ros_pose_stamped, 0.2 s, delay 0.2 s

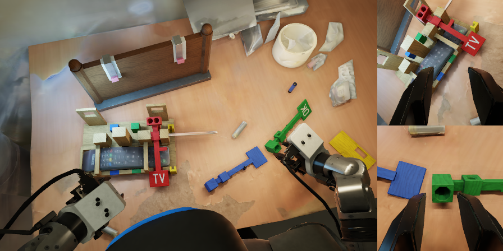R 162 -287 37, 63 26 -73, 38 -92 1, 30. L 208 86 159, 43 -55 -71, -90 -27 -34, 35. Camera 90 -14 687, 32 -14 -94, -40 -92 0
right_pose: {position: {x: 0.1619, y: -0.2875, z: 0.0369}, orientation: {x: -0.912, y: -0.183, z: -0.362, w: 0.068}}
right_gripper: {position: 0.0302}
left_pose: {position: {x: 0.2080, y: 0.0859, z: 0.1590}, orientation: {x: 0.703, y: -0.601, z: 0.371, w: 0.076}}
left_gripper: {position: 0.0347}

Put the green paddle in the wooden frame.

right_pose: {position: {x: 0.1685, y: -0.2847, z: 0.0250}, orientation: {x: -0.915, y: -0.184, z: -0.355, w: 0.063}}
right_gripper: {position: 0.0314}
left_pose: {position: {x: 0.2168, y: 0.0912, z: 0.1628}, orientation: {x: 0.707, y: -0.594, z: 0.379, w: 0.062}}
left_gripper: {position: 0.0348}
